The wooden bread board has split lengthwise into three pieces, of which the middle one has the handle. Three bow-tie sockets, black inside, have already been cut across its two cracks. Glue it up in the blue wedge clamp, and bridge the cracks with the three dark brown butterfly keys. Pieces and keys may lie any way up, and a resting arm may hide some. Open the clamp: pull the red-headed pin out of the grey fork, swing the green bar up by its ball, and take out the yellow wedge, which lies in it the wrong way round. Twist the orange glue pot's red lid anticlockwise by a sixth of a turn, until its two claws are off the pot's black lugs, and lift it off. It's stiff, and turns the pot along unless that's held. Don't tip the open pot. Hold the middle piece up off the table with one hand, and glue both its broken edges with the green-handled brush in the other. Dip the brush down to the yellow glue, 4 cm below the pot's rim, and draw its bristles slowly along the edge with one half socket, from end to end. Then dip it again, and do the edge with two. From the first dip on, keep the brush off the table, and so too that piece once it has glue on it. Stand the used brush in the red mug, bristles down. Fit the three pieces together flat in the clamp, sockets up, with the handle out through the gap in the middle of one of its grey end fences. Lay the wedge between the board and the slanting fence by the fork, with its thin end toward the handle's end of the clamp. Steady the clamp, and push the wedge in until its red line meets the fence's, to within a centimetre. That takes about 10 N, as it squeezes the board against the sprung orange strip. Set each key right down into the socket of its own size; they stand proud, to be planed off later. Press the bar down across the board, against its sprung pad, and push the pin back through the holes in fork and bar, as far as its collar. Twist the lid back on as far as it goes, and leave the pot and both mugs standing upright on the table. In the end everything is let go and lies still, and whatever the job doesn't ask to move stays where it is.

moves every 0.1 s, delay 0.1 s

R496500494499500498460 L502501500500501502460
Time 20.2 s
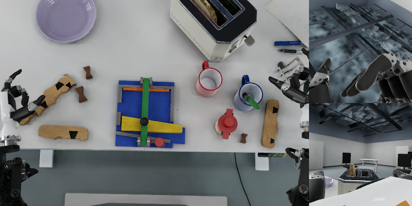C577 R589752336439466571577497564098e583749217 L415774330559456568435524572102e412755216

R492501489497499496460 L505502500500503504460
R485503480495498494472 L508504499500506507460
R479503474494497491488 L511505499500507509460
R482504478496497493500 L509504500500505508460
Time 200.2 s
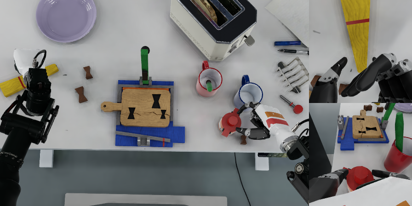C577 R560783304417554513511492599038e610705226 L411804348513599507466498594047e413733261

L502509500
L502508500e505495505
L502507501500501500500e505495506
L498505502
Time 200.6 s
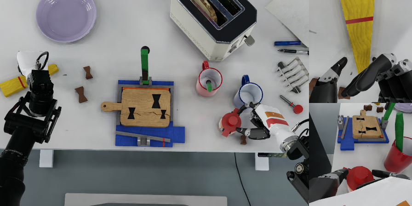C577 R560783304417554513511492599038e610705226 L412808348514599507466498594047e415733262

L501507500
L501505500500500500460
L501502500500500500460
L501500500500500500477
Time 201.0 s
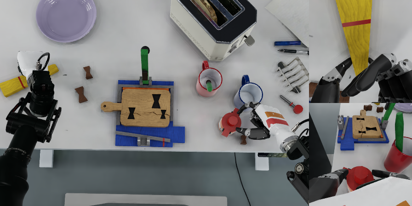C577 R560783304417554513511492599038e610705226 L411809348513599507466498594027e417733263

L501500500500501500477
L501500500500501500477
hold
hold
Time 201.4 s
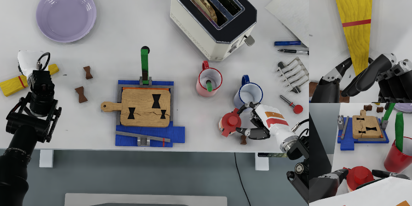C577 R560783304417554513511492599038e610705226 L412809348513599507467497594027e417732263

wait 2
L500497500
L500492500
R497498500502498500521 L502485497500502501490
R494496500504496499521 L506481495499504501490
R487491500507492498511 L511479490499508502490
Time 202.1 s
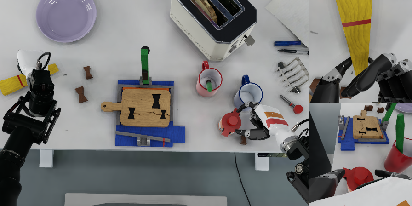C577 R560783304417554512509491599051e610705226 L412805347511599506469498595027e412732261

R481488500509489497500 L516478487499512503490
R478484501510488496500 L519482482498515505490
R475483501511486496500 L521484480498517506490
R474482501513486496500 L522485479498518506490
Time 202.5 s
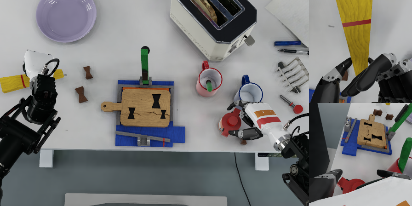C577 R552778304419558506492478597055e610704227 L419796341506600502488499599027e402730257

R474482501513486496500 L521485480497518505490
R474482500512485496500 L522485480497518505490
R474481501512485496500 L522483481498517506490
R474481501512486496500 L523483481498517506490
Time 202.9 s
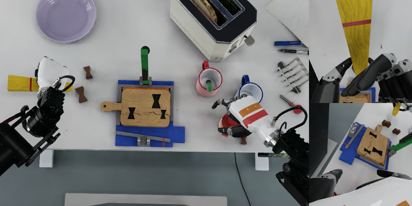C577 R542771304423564500470463588055e609704229 L428791332497600497514503599027e395726255

R474481501512486496500 L522483481498518506490
R474482500512485496500 L522482481499518506490e490475507
R474482500513485496500 L522482482499518505490e493472510
R474481501513485496500 L521481483499518506490
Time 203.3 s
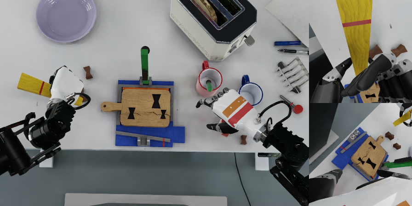C577 R532764304428570496449452572055e608703233 L437784323488599496538509592027e391719257

R474481501512485496500 L522482482498518506490
R474481501512486496500 L522483481498518506490
R475481501512486495500e494504511 L522482482499517506490e503471513
R474481500512485495500e493504512 L522482482498517506490e506467514
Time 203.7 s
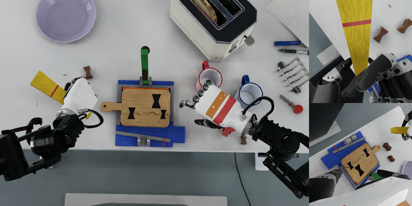C577 R522757304435576494432446550055e605703238 L446778314478598497560516578027e390711260

R474481500512486497500 L522480484499518506490
R475482501513486496500 L522481482499518506490
R474482501513485496500 L522482482498518506490
R474481501512485496500 L523483482498518505490e514468512
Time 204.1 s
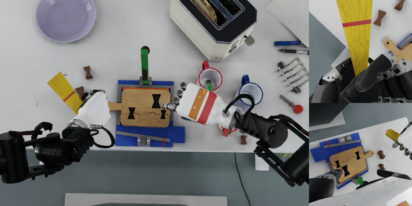C577 R512751304442581494420445524055e602704243 L455771306469595500576525560027e393700265

R474481502512486495500 L523482482499518505490e517465512
R474481502513486495500 L522481483500518506490
R474481501513485496500 L523482482499518506490
R474482501513485496500 L523482481498518506490
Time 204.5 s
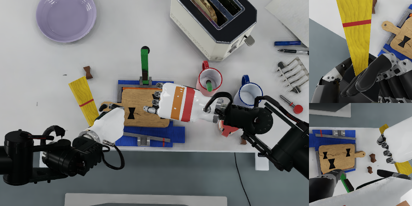C577 R501744304449586497414449497055e596702251 L464765297462592506587533537027e400688269

R473482501513485496500 L523482481498518506490e523468506
R477484501510488496500 L522483483499517505490e523468504
R482487501508491497500 L518485487500515505490
R486490501507493498500e487485510 L514489489499511504490
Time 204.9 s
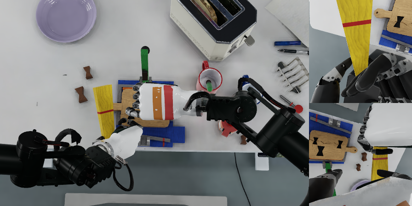C577 R492738305455589502414457474055e589699258 L473758289457589513590541514027e408678271

R491493501504495499500e491485507 L512491491500509502490
R495496502503497499500 L511491494500507501490
R496497500502498499500 L509493494500506502490
R496498500502498499500 L508494496500505501490e510488499
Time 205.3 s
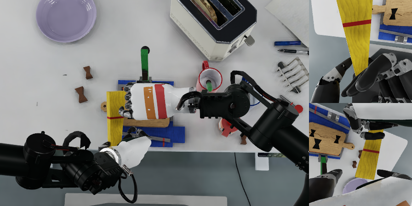C577 R488735305456590504415460466055e586695261 L476755285455588517589545502027e412673271

R497498500 L507494497500504501490e508488498
R498499500e496489502 L504496500
Re497487502 L504497498500503501490
L505496497500504501490
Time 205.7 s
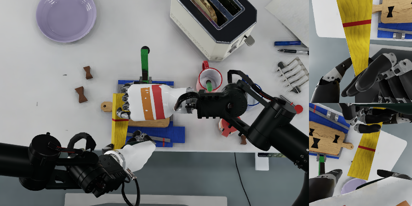C577 R487735304457590504415461464055e585693262 L478754283455587519588547497027e415670271

R500498501 L506495497500504500490
L505496499
L503497501
L502498501
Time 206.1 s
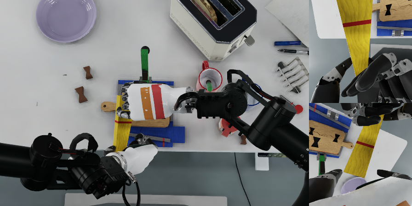C577 R487735305457590505415461464055e585692262 L479753282455587520588547494027e416669270

L502498501
L502498501
L502498501
L502499501
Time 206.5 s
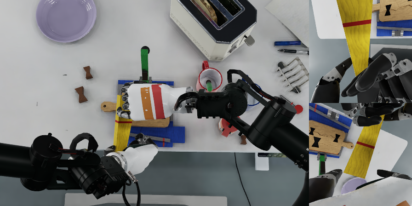C577 R487735305457590505415461464055e585691262 L480753282455587521588547494027e416669270

hold
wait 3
R499504501500499499500
R497507501499499498500
R494512500498500498500
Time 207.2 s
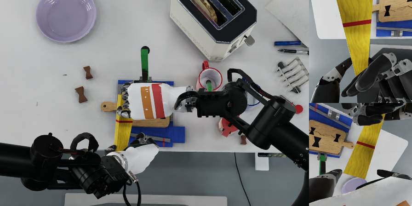C577 R487736305458590505415462464055e584691262 L480753282455587521588547494027e416669270

R494513501498500498500
R495513501498500498500e490496506
R497508500e492493504
R497505500
